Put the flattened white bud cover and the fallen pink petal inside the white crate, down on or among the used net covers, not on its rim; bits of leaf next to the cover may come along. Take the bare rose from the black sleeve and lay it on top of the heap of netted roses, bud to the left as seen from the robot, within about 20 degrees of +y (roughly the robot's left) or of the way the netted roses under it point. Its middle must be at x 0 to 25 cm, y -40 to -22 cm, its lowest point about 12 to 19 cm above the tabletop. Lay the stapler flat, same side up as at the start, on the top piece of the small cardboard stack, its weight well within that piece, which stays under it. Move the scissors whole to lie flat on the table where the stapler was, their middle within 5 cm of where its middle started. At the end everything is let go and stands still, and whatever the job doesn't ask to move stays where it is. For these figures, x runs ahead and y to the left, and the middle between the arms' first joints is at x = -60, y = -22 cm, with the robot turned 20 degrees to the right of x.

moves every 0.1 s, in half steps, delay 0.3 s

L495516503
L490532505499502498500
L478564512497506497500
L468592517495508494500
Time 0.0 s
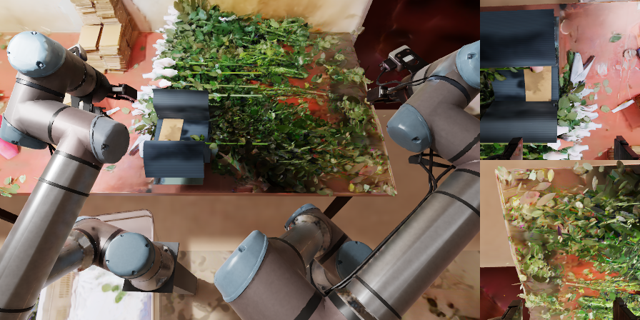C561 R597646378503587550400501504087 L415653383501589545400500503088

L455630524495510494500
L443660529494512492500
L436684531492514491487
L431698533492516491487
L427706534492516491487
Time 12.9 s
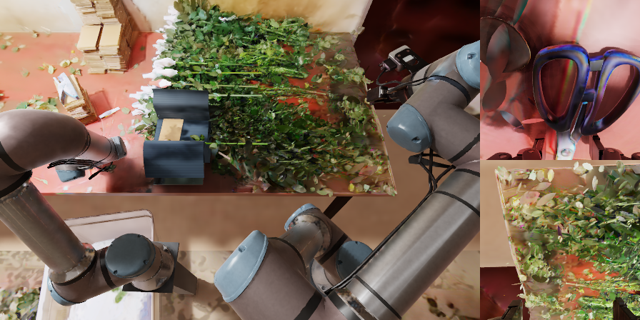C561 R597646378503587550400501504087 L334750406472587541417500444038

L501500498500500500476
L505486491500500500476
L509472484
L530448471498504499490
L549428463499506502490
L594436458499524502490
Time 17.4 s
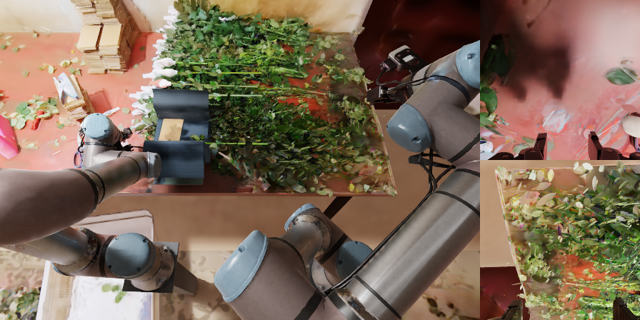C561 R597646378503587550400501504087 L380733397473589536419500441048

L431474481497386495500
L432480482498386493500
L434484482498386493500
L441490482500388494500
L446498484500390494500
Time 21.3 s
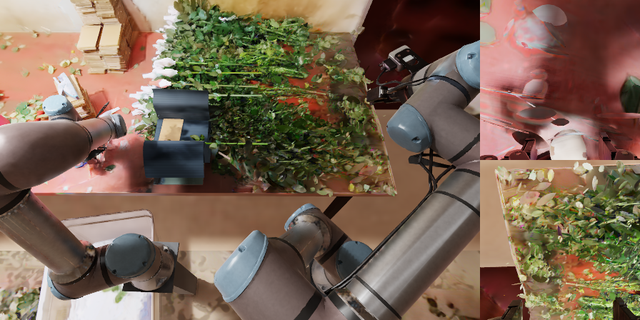C561 R597646378503587550400501504087 L355751391495600498530500405062

L500500500500500500461
L500500500500500500466
L500500500500500500466
L500484500500500500466
L500468500
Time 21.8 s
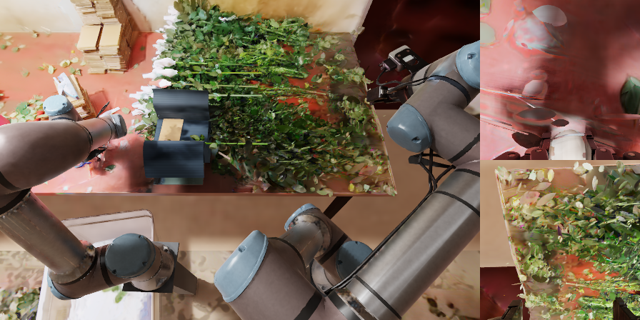C561 R597646378503587550400501504087 L355751391495600498530500405034

L498438485
L497412470
L495416419
L492428370
L490452326501500498490
L491470297
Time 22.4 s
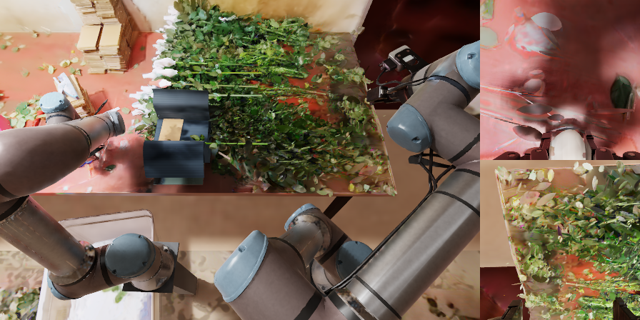C561 R597646378503587550400501504087 L355745389495600498530499405034

L491484282
L492494274
L492508272
L493520270502500499490
L493542274
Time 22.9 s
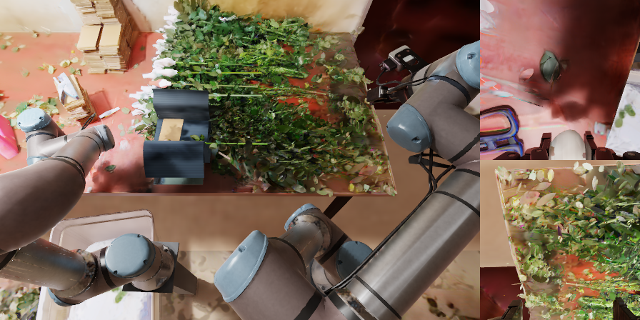C561 R597646378503587550400501504087 L354737364496600498530500404034

L492558278
L493584289
L495604298501500498490
L495630317
L497650332
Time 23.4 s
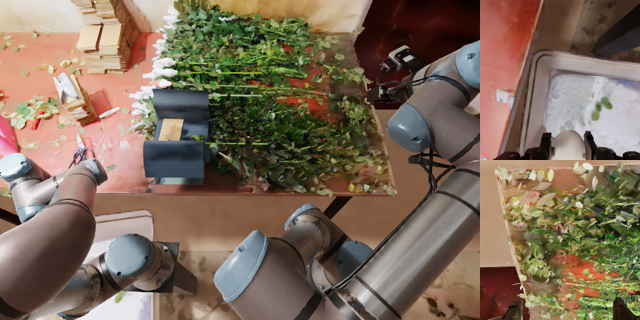C561 R597646378503587550400501504087 L352742330496600499530500404034

L499672353
L500686370501500498490
L502698392
L503708407
L503714421501500498490
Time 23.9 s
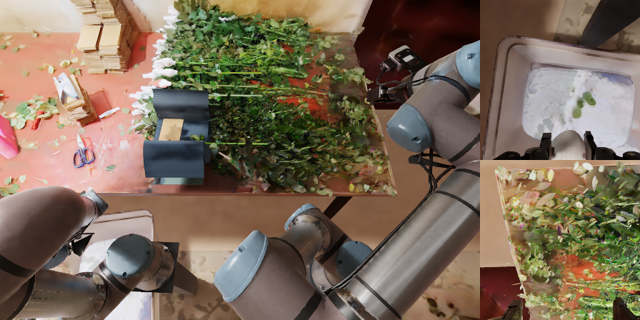C561 R597646378503587550400501504087 L351762304497600499529500404034

L504720432
L502724438
L503726442501500498490
L505728443
L504728445
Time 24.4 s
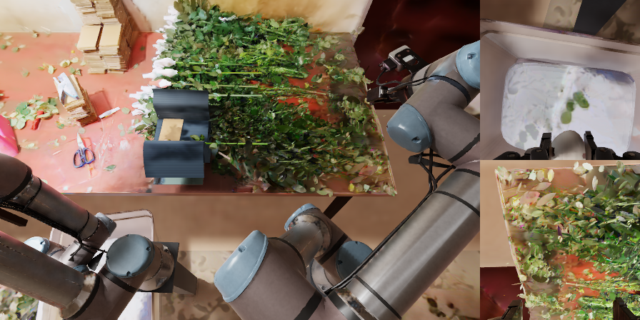C561 R597646378503587550400501504087 L350793290498600499529500404034

L504730445
L504730447501500498490
L502730446
L501728448
L502730452
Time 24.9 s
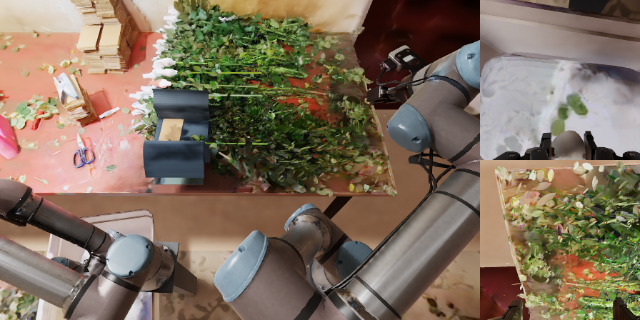C561 R597646378503587550400501504087 L350827282499600499529500404034

L502730459
L501720469
L503710478
L502680486
L502654492
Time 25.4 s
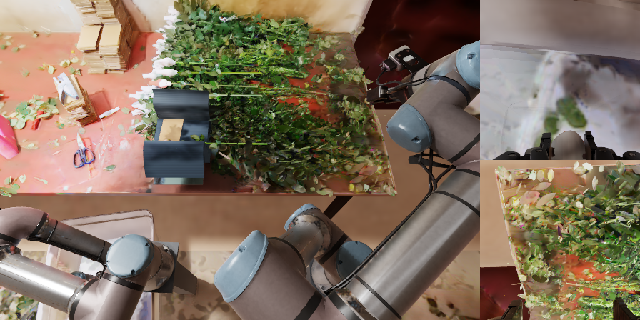C561 R597646378503587550400501504087 L350862275499600500529500404034

L502616494
L501586496
L501554498
L501532498
L501516498
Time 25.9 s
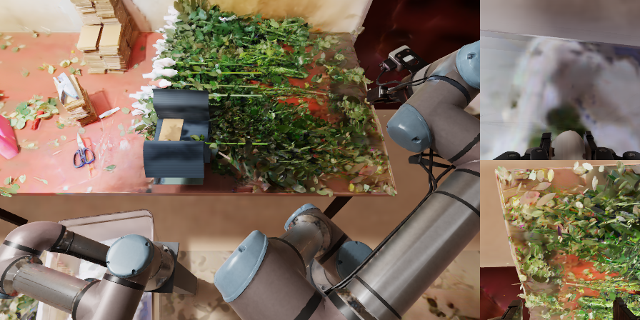C561 R597646378503587550400501504087 L350887273499600500529500404034

L501508498
L501504498
hold
hold
hold
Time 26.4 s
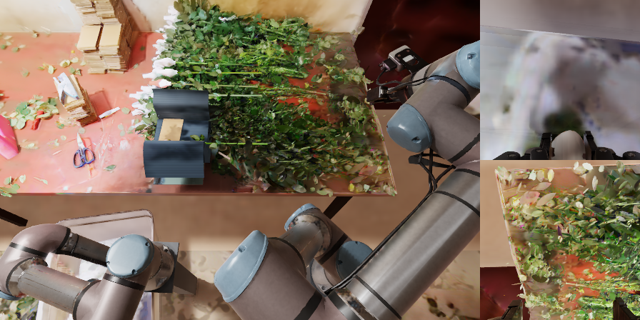C561 R597646378503587550400501504087 L350893273499600500529500404034

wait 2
L499500502501500498524
L499498502501500498524
L499498502501500498524
L498498501500500500524
L496482501502500501524
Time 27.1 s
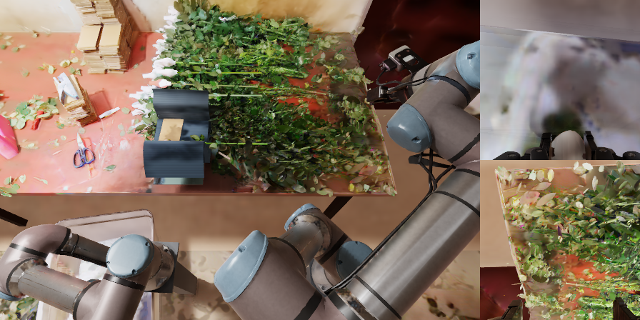C561 R597646378503587550400501504087 L350893273500600500529500404034

L498466499500500500510
L498430499
L498400501
L499358510499504502500
L499326518499508504500
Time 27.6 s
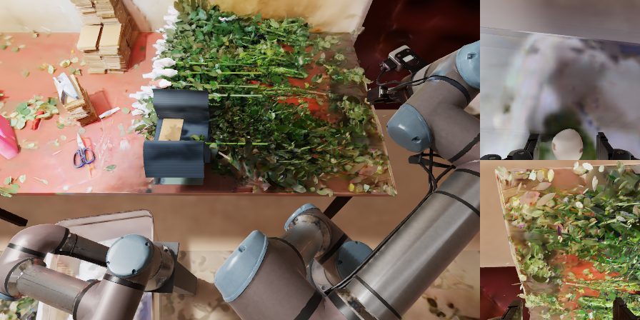C561 R597646378503587550400501504087 L350891273501600500529500404058

L496302534500516506494
L494288548500524508494
L493280558500530508494
L492278567499532510490
L494276569499534510500
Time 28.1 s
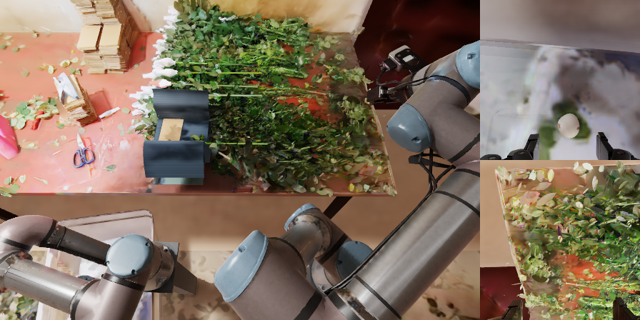C561 R597646378503587550400501504087 L350873274500600500527500404058

L495276572499536510500
L494276574499536510500
L494276574499536510500
L494276574499536510500
L495276572499536510500
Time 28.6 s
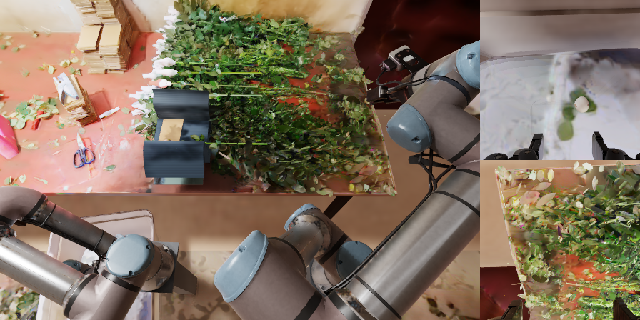C561 R597646378503587550400501504087 L348836285495600500510501401049

L495276572499536510500
L497276572501536511500
L497276570501536511500
L497278570501536511500
L498280575503536511500
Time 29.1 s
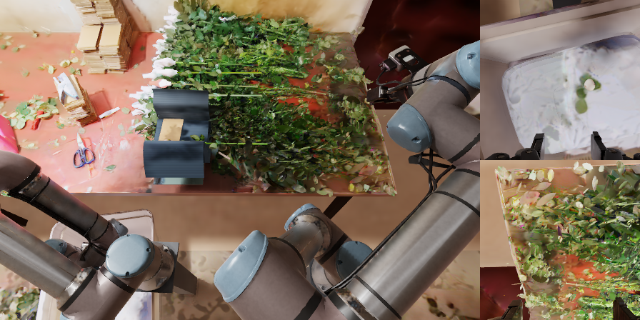C561 R597646378503587550400501504087 L347802296490599501491500400048

L497282579503538509500
L495286591503540509500
L494290603503540509500
L491302625505542512500
L489312641505544512500
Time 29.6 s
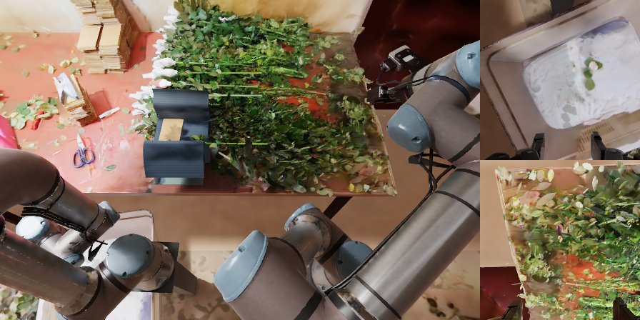C561 R597646378503587550400501504087 L346769308485599505473500404048

L488334664505544512500
L485352681507546512500
L483380700507546511500
L482404712507546511500
L480434724507544511500
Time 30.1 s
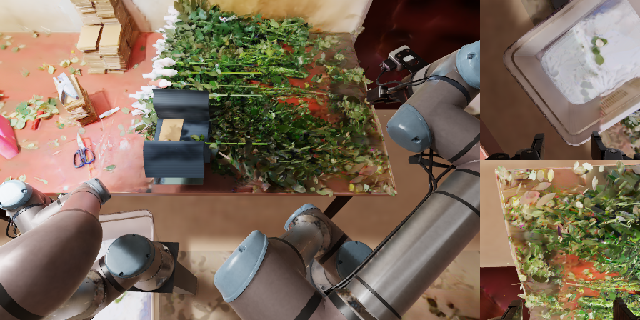C561 R597646378503587550400501504087 L344742325482598510454500411048

L480458730508542509500
L478484736508540509500
L480502738508538509500
L478526732508536507500
L476546723508534507500
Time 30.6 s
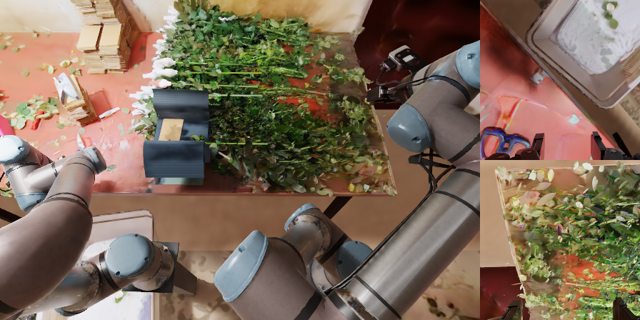C561 R597646378503587550400501504087 L341727358480596519433500426048

L476564687506528506500
L478578656505522504500
L481574611503514503500
L486566575501508502500
L490546545
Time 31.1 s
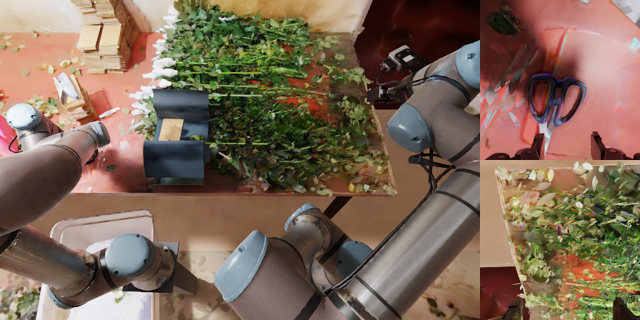C561 R597646378503587550400501504087 L337730391480594526421500439048

L494530525
L496516513
L498508508
L498504506
hold
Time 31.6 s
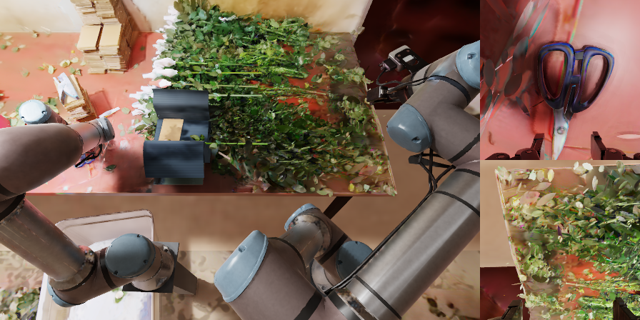C561 R597646378503587550400501504087 L335739402481594528418500442048

hold
hold
hold
hold
hold
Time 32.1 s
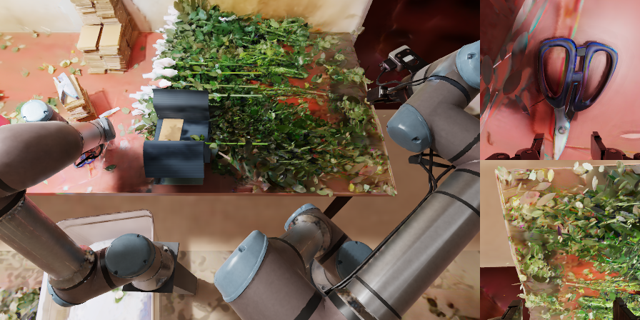C561 R597646378503587550400501504087 L335740403480594528418500443048

hold
L503512497
L505528497499500498500
L504546499
L504562501497502497500
L501562504
L498556506
L499542504
L499528504
